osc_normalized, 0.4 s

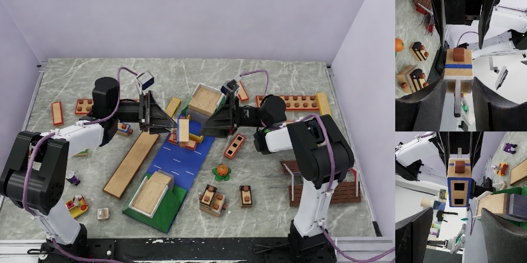R 294 -43 214, 0 100 8, 25 8 -96, 60. L 297 43 220, 3 -100 -7, -24 -8 97, 31. Camera -189 9 974, 52 -4 -85, -2 -100 3

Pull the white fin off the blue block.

[-0.003, 0.001, -0.008, 0.000, 0.000, 0.000, -0.37, 0.001, 0.000, 0.004, -0.003, 0.002, -0.003, 1.00]
